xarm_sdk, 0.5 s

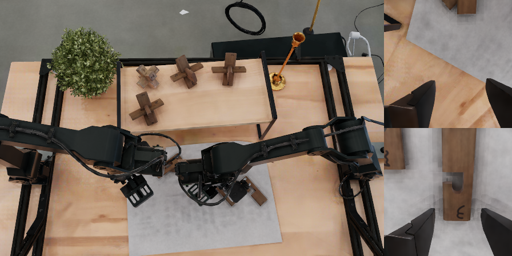R -31 -59 28, 0 -3 -100, -64 77 -2, 42. L -34 179 128, 0 2 -100, -81 -59 -1, 45. Camera -201 26 926, 35 -2 -94, -2 -100 1
right.set_servo_cartesian([-31.1, -58.5, 28.0, -178.7, -0.9, -140.1])
right.set_gripper_position(450)
left.set_servo_cartesian([-34.3, 179.2, 127.6, -179.3, 1.1, -54.1])
left.set_gripper_position(481)

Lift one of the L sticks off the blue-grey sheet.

right.set_servo_cartesian([-31.1, -58.5, 16.2, -178.6, -0.9, -140.1])
right.set_gripper_position(457)
left.set_servo_cartesian([-34.3, 179.2, 127.6, -179.3, 1.1, -54.0])
left.set_gripper_position(493)
